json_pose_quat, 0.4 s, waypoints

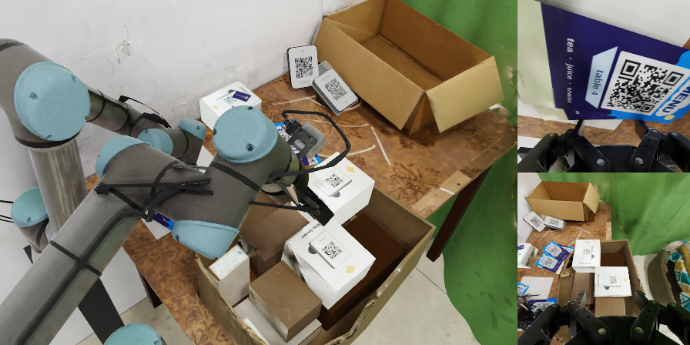R 379 -269 431, 47 2 -88, 2 -100 -1, 88. L 243 126 6, -56 -17 -81, 30 -96 0, 88. Camera -18 -615 1126, 41 50 -76, 77 -63 0
{"right": {"position": [0.379, -0.269, 0.431], "rotation": [0.009, -0.971, -0.010, -0.240], "gripper": 0.088}, "left": {"position": [0.243, 0.126, 0.006], "rotation": [0.046, 0.941, 0.142, -0.305], "gripper": 0.088}}

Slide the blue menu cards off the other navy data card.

{"left": {"position": [0.274, 0.135, 0.005], "rotation": [0.038, 0.944, 0.117, -0.305], "gripper": 0.087}}
